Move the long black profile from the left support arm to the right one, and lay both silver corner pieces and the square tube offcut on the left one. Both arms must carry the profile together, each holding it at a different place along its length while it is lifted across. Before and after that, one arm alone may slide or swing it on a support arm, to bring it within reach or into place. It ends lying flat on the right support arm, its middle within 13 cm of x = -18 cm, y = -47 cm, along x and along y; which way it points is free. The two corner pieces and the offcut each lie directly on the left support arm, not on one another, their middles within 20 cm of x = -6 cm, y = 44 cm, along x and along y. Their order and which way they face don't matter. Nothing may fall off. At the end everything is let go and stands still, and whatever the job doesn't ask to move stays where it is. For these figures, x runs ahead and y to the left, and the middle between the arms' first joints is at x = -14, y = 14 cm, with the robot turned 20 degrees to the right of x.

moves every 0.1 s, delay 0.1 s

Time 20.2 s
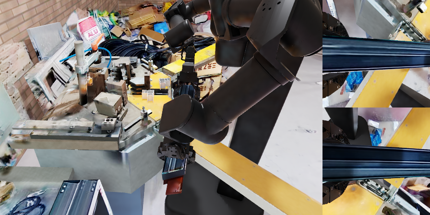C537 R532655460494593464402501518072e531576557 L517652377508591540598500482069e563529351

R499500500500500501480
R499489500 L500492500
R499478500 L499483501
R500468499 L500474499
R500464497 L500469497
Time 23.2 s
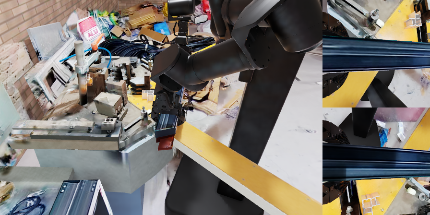C537 R525639498494593464402501517071e550555591 L510639415508592539598499482068e559528350

R493501538 L493497539e478519496
R494501539 L494497540
R495501539 L496498540
R497501539 L498498540
R498501538 L499497540501500501490
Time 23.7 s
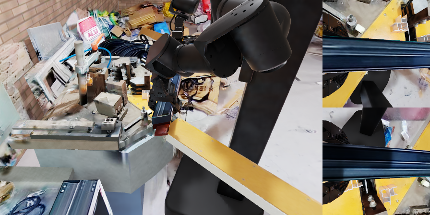C537 R522638515494593464402500517071e565548600 L507639431508592539598499482068e546536349

R498501538 L500497539
R499501538e536497509 L501497539
R501501538501500499490e537499507 L502497539
R502501537 L503497538502501501490
R502501537 L504497538502500501490
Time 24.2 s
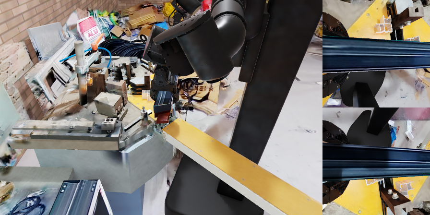C537 R522638533494594465401500516071e583545605 L508639450507592539599499484068e522543355

R504501537500500499490 L506497538
R504501537 L505496538501500501490
R504501537500499500490 L506497538
R506501537 L508497538501500501490
R507501537500499499490 L510498537501499500490
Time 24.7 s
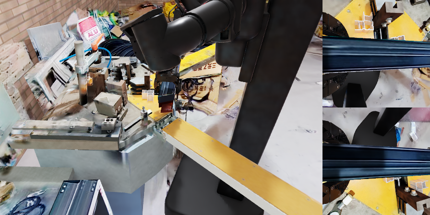C537 R523638551495594465401500514071e597543606 L512639467506591540599499486068e498546371

R508501536 L511498537
R508501536501499499490 L512498536502499501490e472503543
R510501535 L514498536502499501490e476503543
R510501535500499499490 L514498535501499500490
R512501535500499499490 L515498535501499500490
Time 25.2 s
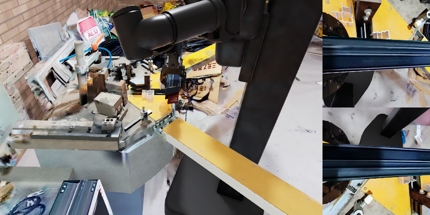C537 R527638571497594465401501510071e607542604 L520639486505591540599499490068e483550395

R511501535500499499490 L515498535501498500490
R511500534500499499490 L516498535
R511500534501499500490 L515498535502498501490
R511500534501498500490 L516498534
R512500534 L517498535501498500490
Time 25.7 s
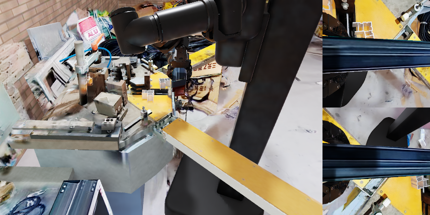C537 R532637585499594466400501506071e611542603 L527639501504591541600499493068e478555414

R511500535500499499490 L516498535501498500490
R511500535500498499490 L516498535502498500490
R511500534 L515497534
R512500534501499499490 L516498534501498500490
R512502533501498498490 L516500534
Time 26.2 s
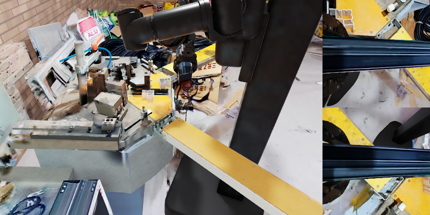C537 R537637604500594466400501502071e610542604 L536639519502591542600498498068e480561435

R511505533 L516502533501498500490
R510514527500499499490 L513510527
R510520520 L511515520501499500490
R509518513 L508514513
R507516508 L505513508
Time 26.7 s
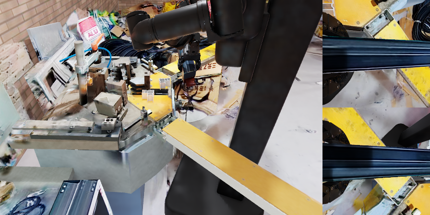C537 R540642615502594466400501499071e604543605 L542644530502591542600498500068e484566447

R504516504 L502512504e507516499
R504515503 L501511502e506517496
R504512502e497509500 L502508503
R504510503e498509499 L501506503
R504509502 L501505502
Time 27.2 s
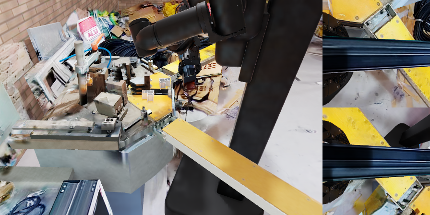C537 R541648616502594466400502499071e601546605 L543651531502591542600498501068e487572447

R503508502 L500504502
R503507503 L500503503e505511497
R503507503 L500503503e506512496
R503507503 L502503503
R503504503 L501500503
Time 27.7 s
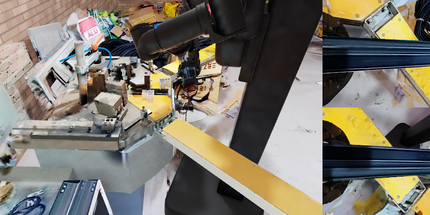C537 R541651616502594466400502499071e600547605 L543654531502591542600498501068e488575446

R503502503 L500498503
R504501502 L500497502
R504501502 L500497502
R503501502 L500497502
R503501502 L501497503
R503501502 L501498502
R502501502 L501498502
R501501502 L500498502
L500498502
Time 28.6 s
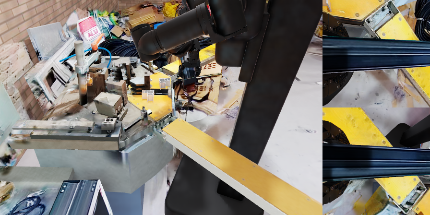C537 R541652616502594466400502499071e599548605 L543654531502591542600498500068e489576446

hold
hold
hold
L499500500500499500523
L499500500500499500523
L501501499499500499520
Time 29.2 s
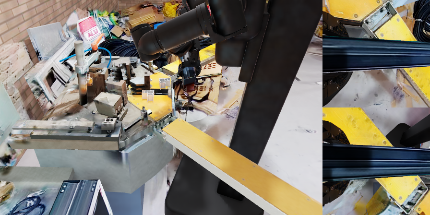C537 R542652617502594466400503500071e599548605 L543652533501590544600498501082e489576446

L499504497499500499508
L498503498
L498502498
L500502498
L500502499
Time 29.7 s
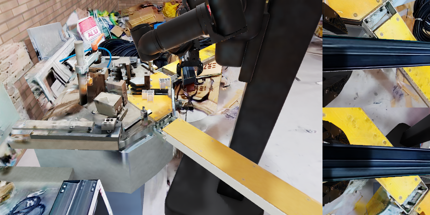C537 R542652617502594466400503500071e599548605 L543653532502590544600498500090e489575446

L500487499
L500473499
L494464501499500501500
L489464498497500501500
L488466499498500501500
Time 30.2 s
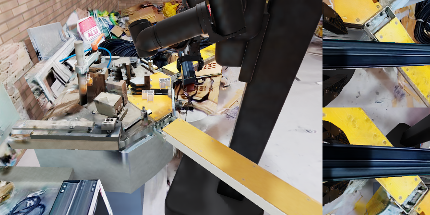C537 R542652617502594466400502500071e600548605 L542642530502592539600497501090e486570447

R510499508500501500490 L480479495495499500500
R519499516500504500490 L472491490491498500500
R529500524501507499490 L465500489490497501500
R533500525501507499490 L467504489491498501500e496488499
R534500524500507498490 L468507488490498501500
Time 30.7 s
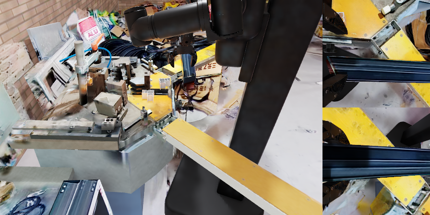C537 R549651623499594467400501506071e602547605 L529638524501597525600498504090e482560448

R534500523500508498490 L469507488490498500500
R534500524501508499490 L468508488490498501500
R533500522501507499490 L471509488490498501500
R524500515501505499490 L482505493494499500500
R518501511500504499490 L487509495496499500500
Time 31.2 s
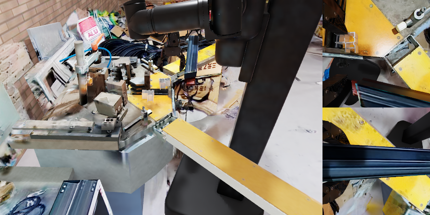C537 R562651633496594467401501516071e605547604 L516641519500600510600499507090e482556449

R516501510500503499490 L490513495496499500500
R517501511500503499490 L491514495496499500500
R515501509500503499490 L494512496
R513501507501503498490 L495510497498500500500e503510501
R510501505 L496508497e503510502
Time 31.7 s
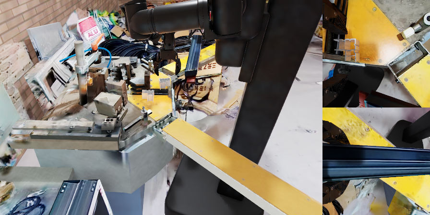C537 R568651637494594467402501521071e604549604 L510648516500600503600500508090e482557450

R509501505 L498505500499500500500
R509501505500501499490 L498504500499500500500
R509501505 L498504499498500500500
R509501505500502499490 L498505498
R508501504 L498505498
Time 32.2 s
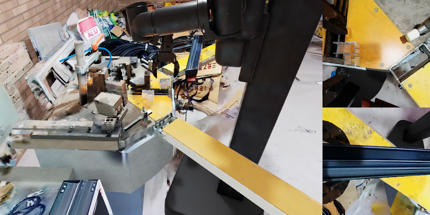C537 R570651639494594467403501522071e603550604 L509650516499600501600501509090e483559451

R507501503 L499504499e502507499
R505501502 L501502499e502506500
R504500501
R504500501
R504501500
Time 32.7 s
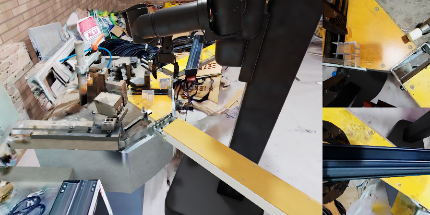C537 R571651639493594467403501523071e603550604 L509651515499600500600501509090e484560451

R503501500
R503500501
R503500501
hold
hold
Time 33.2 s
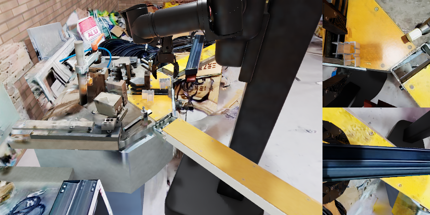C537 R572651640494594468403502524071e603550604 L509651515500600501600500509090e484561451

hold
L499506499
L499511498
L500512497
L500510497
L500508497
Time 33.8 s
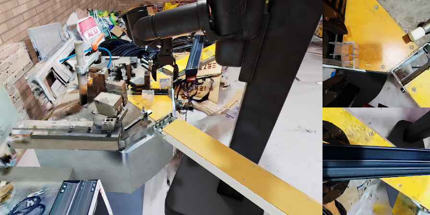C537 R572651640494594468403502524071e603550604 L508654515499600501600501508090e484562451

L500507498
L500508498
L500508497
L501507497
L500504498
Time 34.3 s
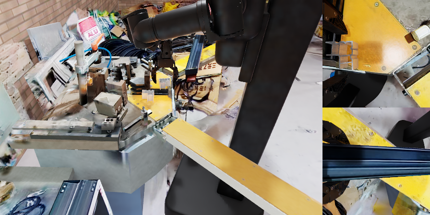C537 R572651640494594468403502524071e603550604 L508658514499600501600501508090e485564450

L500502499
hold
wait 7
R500500499500500500525 L500500500499500499460
R500500499500500500525 L500500500499500499460
R498500500500500501522 L500499500500500500461
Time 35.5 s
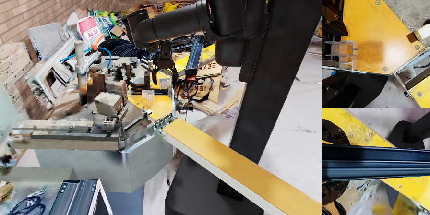C537 R573651639495594467403503523086e603550604 L508659514500600500600500509064e485565450

R497500501500501501509 L500499500500500500480
L500500500500500500483
L499500500500499500483
L500500500500500500483
hold
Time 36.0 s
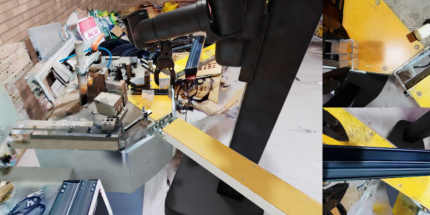C537 R572651640494594468403502524095e605549604 L508658514500600500600500509062e485564450

R500485500 L500494500
R500470500 L500488500
R496463502 L499487500
R494474501 L499491501
R495464501 L500479501
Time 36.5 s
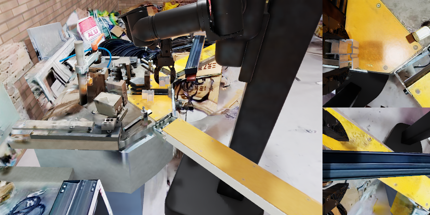C537 R573640639494594467403503524095e612544603 L508655514500600500600500509062e484562450

R498449501 L500465501
R495463502 L498475503
R493487501 L497492503
R498499500
hold
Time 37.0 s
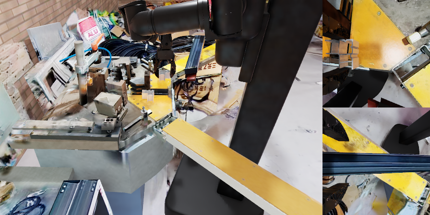C537 R572628639494594467403502524095e618540601 L508646514500600500600500508062e482557448

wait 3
L502495492500498500490
L503490484500497500490
L502492474500496500490
L502496467500495500490
L504499463500495500490
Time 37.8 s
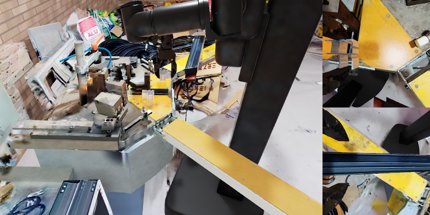C537 R572628640494594467403502524095e618540601 L508643506500600500599500514062e480556441

L506500463500495500490
L508501463500495499490
L508501464499495499490
L509501464499495500490e499492467
L511501464500495500490e500490466
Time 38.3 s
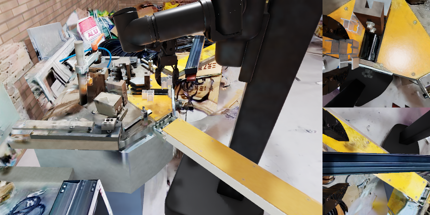C537 R572627640494594467403502524095e618540601 L511643488500600500597500524062e478557421

L510500464500495500490
L511500464500495499490
L512500465500495500490
L513500465499495500490e508494467
L515501465499495499490e510492467
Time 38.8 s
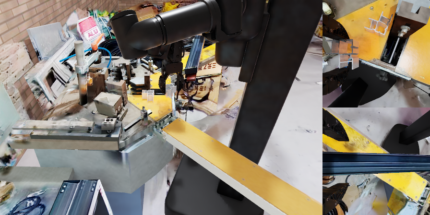C537 R572627640494594467403502524095e618540601 L516643468500600500594500534062e482555401

L513500465500495500490
L515500465500494499490
L517500466499494499490
L517500466499495499490e520494466
L518500466500495499490e524492464
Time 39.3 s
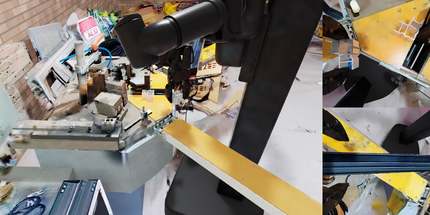C537 R572627640494594467403502524095e618540601 L523643451500600500590500543062e491553382

L517500467500494500490
L518499467500494499490
L519499467500494498490
L519500467499494499490
L520500467499495499490
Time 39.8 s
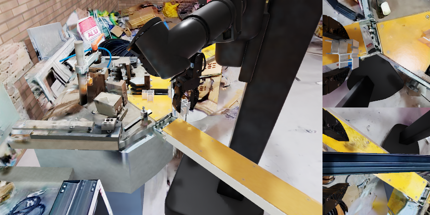C537 R572627640494594467403502524095e618540601 L530643434498600500585501553062e510548363

L521499468500495498490
L520499468500494499490
L520499468500494499490
L521499468500494499490
L519499468499494500490
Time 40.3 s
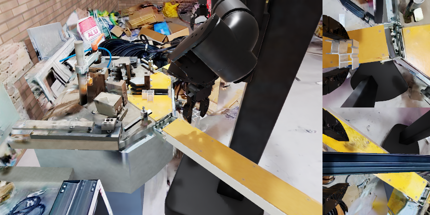C537 R572627640494594467403502524095e618540601 L539643418499600501580500560062e541540351

L519499469499494499490
L519499469500494499490e579471510
L517506470499494500490e562468514
L517511473499494499490e535470513
L515508486500496498490
